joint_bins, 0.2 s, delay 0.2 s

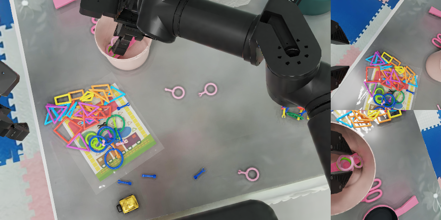R joints -81 -6 100 -51 -61 49 31, 568 43 88, 10 31 -94, 93 -37 -3, 32. L joints -102 72 -100 -122 70 77 -15, 404 304 194, 17 -5 -98, -81 -58 -11, 41. Camera 154 27 1110, 20 -5 -98, -25 -97 0

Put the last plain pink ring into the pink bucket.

129 129 128 130 129 127 128 101 128 128 128 128 128 128 128 99
